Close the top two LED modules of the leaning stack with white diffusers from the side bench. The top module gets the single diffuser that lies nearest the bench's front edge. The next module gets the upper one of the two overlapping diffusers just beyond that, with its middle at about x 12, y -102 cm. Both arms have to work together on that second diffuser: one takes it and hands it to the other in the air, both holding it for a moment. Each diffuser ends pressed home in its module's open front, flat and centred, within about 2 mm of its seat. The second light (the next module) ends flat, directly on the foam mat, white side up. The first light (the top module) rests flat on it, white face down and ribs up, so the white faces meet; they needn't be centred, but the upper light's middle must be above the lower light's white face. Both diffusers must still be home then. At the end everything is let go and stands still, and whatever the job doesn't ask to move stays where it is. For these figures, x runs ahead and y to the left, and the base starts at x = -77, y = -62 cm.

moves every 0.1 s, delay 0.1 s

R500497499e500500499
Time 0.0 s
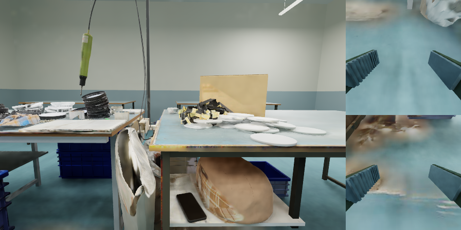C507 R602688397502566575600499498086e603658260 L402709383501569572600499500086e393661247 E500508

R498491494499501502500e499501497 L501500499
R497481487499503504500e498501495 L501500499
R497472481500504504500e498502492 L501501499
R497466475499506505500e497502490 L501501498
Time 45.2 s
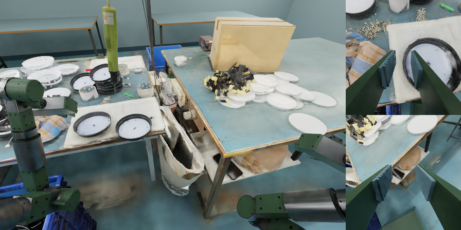C540 R608604333515569571585527456041e560626297 L397609381496578562600498509026e407629305 E500540

R511497518499503502500e509499506
R515497527499504503500e513498509
R519496535500506504500e516499509
R522496542500506505500e520497511
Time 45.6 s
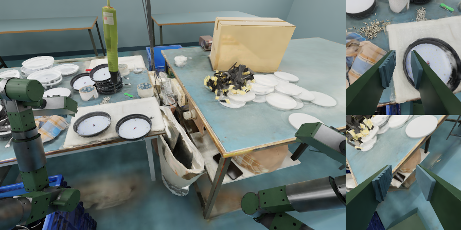C540 R613603343516571569581531450041e565626299 L397609381496578562600498509026e407629305 E500540

R524498547500506506500e523496513
R526499551501507507500e525495513
R527501554501509509500e527494514
R527503556501509511500e530492515
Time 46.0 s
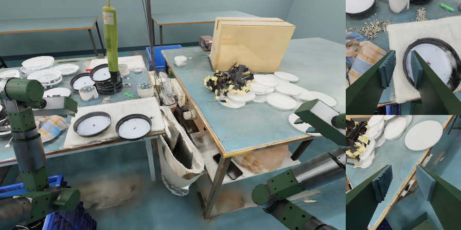C540 R626604369515572568568542440041e577624306 L397609381496578562600498509026e407629305 E500540

R526505557501509512500e531491515
R526507555501510514500e531490514
R525510552501510515500e531489513
R524511549501510515500e530489511
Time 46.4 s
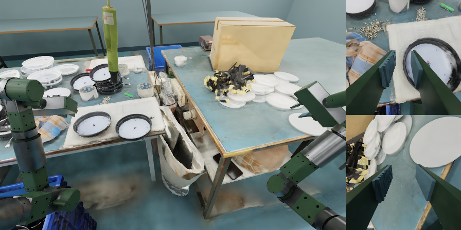C540 R636608393509574567547556432041e590620311 L397609381496578562600498509026e407629305 E500540

R522512545501511516500e529488510
R520513540501511516500e527488508
R518513534500510516500e525489507
R515512529500509515500e523489506
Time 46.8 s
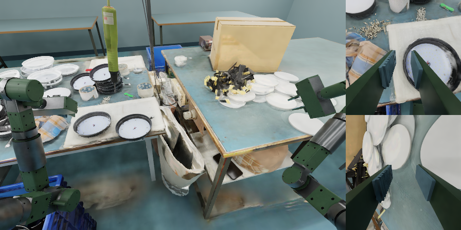C540 R643614408502574567523565427041e599616314 L397609381496578562600498509026e407629305 E500540

R513509524501508512500e519491504
R510508518500506510500e515493503
R507506512500505508500e511494502
R505502507500503505500e506497501
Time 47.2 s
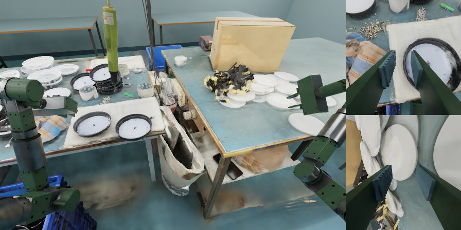C540 R648618416497574567505567426041e606613316 L397609381496578562600498509026e407629305 E500540

R502500502e503498500
R501499500
R500500500
hold
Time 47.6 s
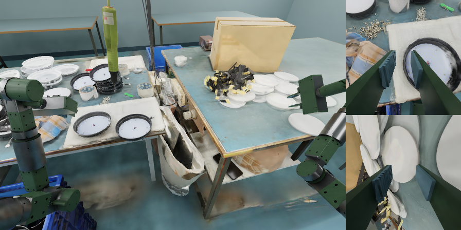C540 R648618417496574567503567426041e608613316 L397609381496578562600498509026e407629305 E500540

hold
R499505499
R499511497
R499514497
R499510498
R500508498
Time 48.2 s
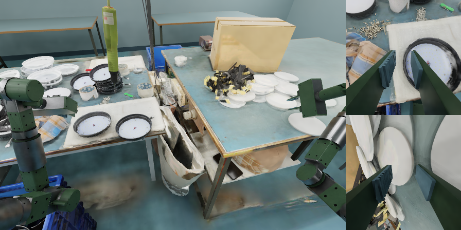C540 R649622416497574567503567426041e608615314 L397609381496578562600498509026e407629305 E500540

R500509499e504508493
R500510500e505508493
R501509500
R503505494
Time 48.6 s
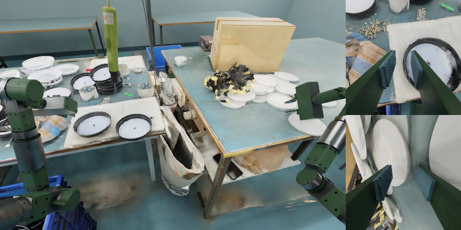C540 R648626416496574567503568426040e608618312 L397609381496578562600498509026e407629305 E500540

R504501489
R503501491
R503501492
R503501490
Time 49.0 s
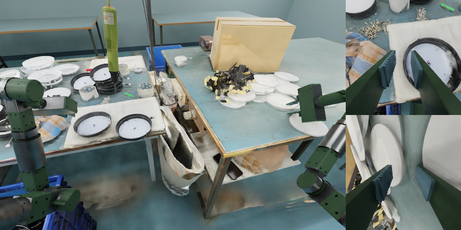C540 R649626412496573568503568427040e608620311 L397609381496578562600498509026e407629305 E500540

R503501491
R502495496
R501489499
R500487500e506496502
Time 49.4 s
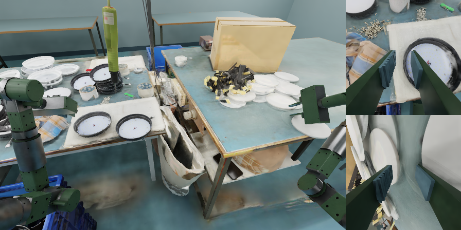C540 R650624410496574567503567426039e609620310 L397609381496578562600498509026e407629305 E500540

R500491501e506498500
R500491501
R499488501
R500486501
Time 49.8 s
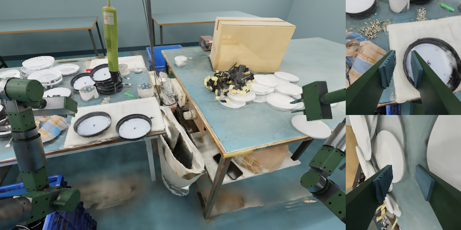C540 R650619411496574567503567426039e611618312 L397609381496578562600498509026e407629305 E500540

R500491500
R500497500
hold
hold
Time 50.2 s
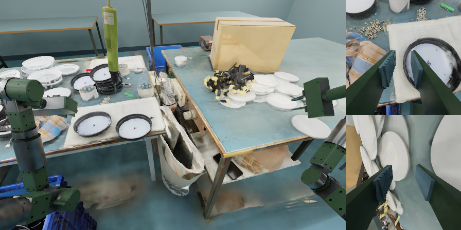C540 R650618411496574567503567426039e611617312 L397609381496578562600498509026e407629305 E500540

hold
R499499499501499500500e498502499
R494498498505497503500e495504497
R489496496509493507500e490508495
R487494491513491509500e486511493
R490492486517492510500e482514490
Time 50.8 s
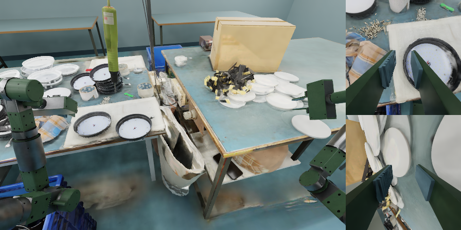C540 R648615408485564576503577436039e608620310 L397609381496578562600498509026e407629305 E500540

R495493479521493510500e479516488
R504494471523495508500e478517486
R512497464523499506500e479517484
R519500457522503504500e479517483
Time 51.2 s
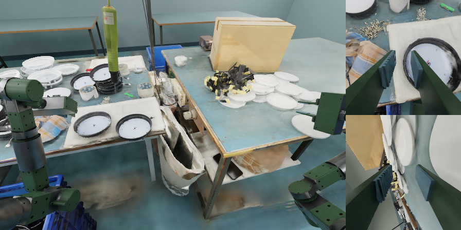C540 R650612394474529592497595469039e598628304 L397609381496578562600498509026e407629305 E500540

R524505450521506502500e479516482
R526508448518509499500e480515483
R525511449514510497500e482513484
R521511453511510497500e486510486
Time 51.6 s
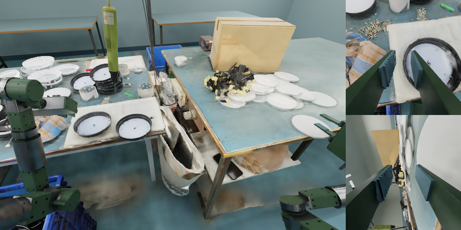C540 R661616372487505599497600495039e591633298 L397609381496578562600498509026e407629305 E500540

R515509463508508497500e488508489
R508506478504505498500e494504493
R503502491e497501497
R501500498
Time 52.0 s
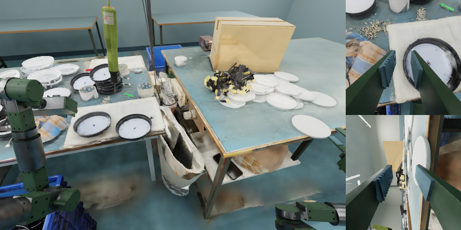C540 R664618364493500600499600500039e588636295 L397609381496578562600498509026e407629305 E500540

hold
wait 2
R499506499
R498511500
R498513500
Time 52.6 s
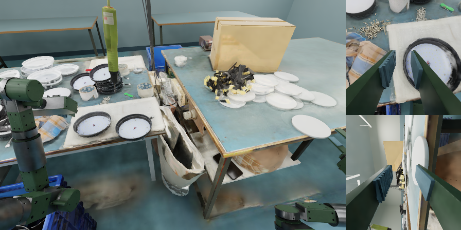C540 R664620364493500600500600500039e587636294 L397609381496578562600498509026e407629305 E500540

R498513500
R498512500
R498511501
R498512502
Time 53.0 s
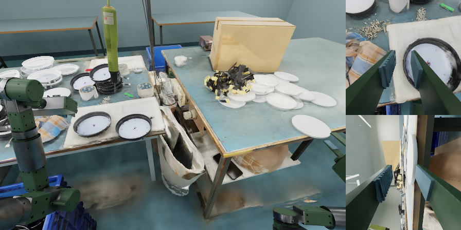C540 R663626365492500600500600500039e585637292 L397609381496578562600498509026e407629305 E500540

R498513503
R499509502
R499504506500500500495
R499501511500500500495
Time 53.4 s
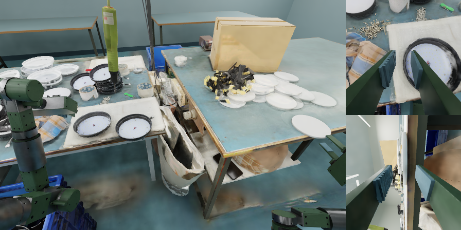C540 R662630366493500600500600500037e584637292 L397609381496578562600498509026e407629305 E500540

R499500508
R499500509500500500494
R499501512500500500494
R500500508
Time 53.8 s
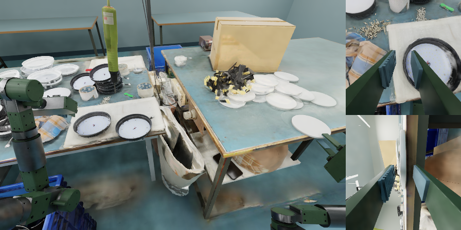C540 R662630371493500600500600500031e584637293 L397609381496578562600498509026e407629305 E500540

R500500502
hold
R500500500500500500469
R501500500500500500469
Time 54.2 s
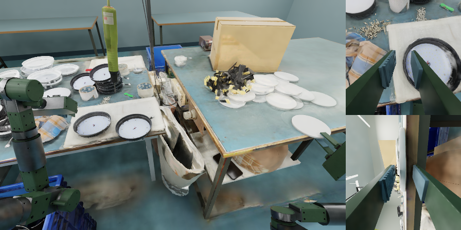C540 R662630371492500600500600500014e584636293 L397609381496578562600498509026e407629305 E500540

R500500500500500500486
R500500500500500500492
R500500500500500500492
R500499500500500500492
R500494500
R500490500
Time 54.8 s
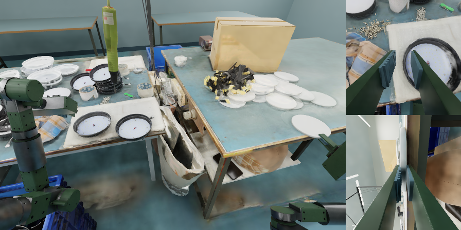C540 R662629371492500600499600500008e584636294 L397609381496578562600498509026e407629305 E500540

R500487500
R500485499
R500485499
R500485499
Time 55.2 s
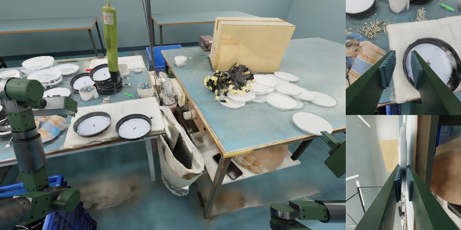C540 R661624371492500600499600500008e584635295 L397609381496578562600498509026e407629305 E500540

R500485499
R500491500
R500491500
R500487499
